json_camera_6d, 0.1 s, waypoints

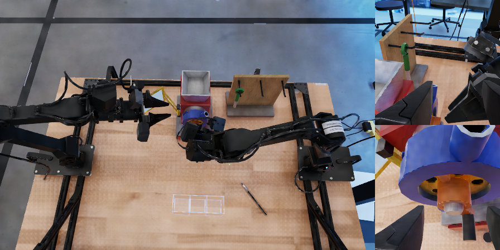R 41 13 927, -34 -39 86, 87 22 44, 40. L -65 -44 791, 95 -3 30, 17 89 -43, 33. Camera 1022, 0 -43 -91
{"right": {"position": [0.041, 0.013, 0.927], "rotation": [0.364, -0.894, -0.262, 0.868, 0.224, 0.443], "gripper": 0.040}, "left": {"position": [-0.065, -0.044, 0.791], "rotation": [0.251, -0.463, -0.850, 0.166, 0.886, -0.433], "gripper": 0.033}}

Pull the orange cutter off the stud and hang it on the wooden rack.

{"right": {"position": [0.036, 0.011, 0.934], "rotation": [0.368, -0.893, -0.259, 0.867, 0.229, 0.443], "gripper": 0.040}, "left": {"position": [-0.065, -0.044, 0.791], "rotation": [0.252, -0.460, -0.851, 0.165, 0.887, -0.431], "gripper": 0.034}}
